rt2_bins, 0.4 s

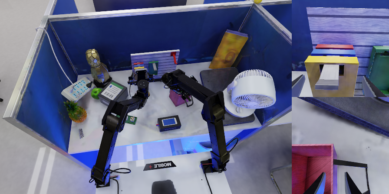R 411 -227 130, 19 -61 -77, -95 -31 1, 27. L 581 51 172, 100 2 -1, 2 -100 0, 81. Camera -131 96 939, 56 -7 -83, -12 -99 0

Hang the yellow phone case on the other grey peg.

0 128 126 125 127 128 126 191 130 131 128 128 128 129 34
